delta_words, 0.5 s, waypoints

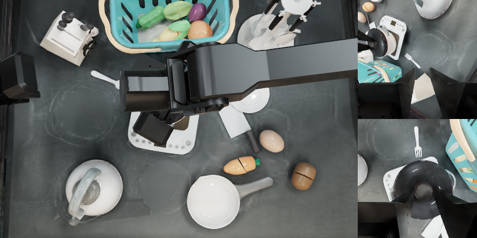R -31 585 121, -30 94 15, 48 1 88, 29. L -268 522 106, 42 91 5, -88 42 -22, 25. Camera 706, 0 99 12, 100 0 0

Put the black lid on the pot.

R down 1 tipaway 0 open 19 L right 0 tipaway 0
